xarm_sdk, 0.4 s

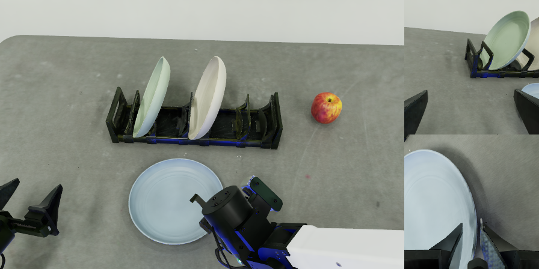R 253 -48 26, 56 31 -77, -35 -75 -56, 16. L 237 267 127, 96 -17 -20, -14 -98 16, 88. Camera -25 -45 612, 64 6 -77, 9 -100 0
right.set_servo_cartesian([253.2, -47.9, 25.7, -144.0, -18.1, -38.0])
right.set_gripper_position(153)
left.set_servo_cartesian([236.8, 266.7, 126.9, 141.9, -75.2, 28.8])
left.set_gripper_position(850)

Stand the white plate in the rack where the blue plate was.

right.set_servo_cartesian([251.7, -56.0, 84.9, -147.2, -23.6, -37.0])
right.set_gripper_position(366)
left.set_servo_cartesian([236.7, 266.7, 127.0, 141.9, -75.3, 28.8])
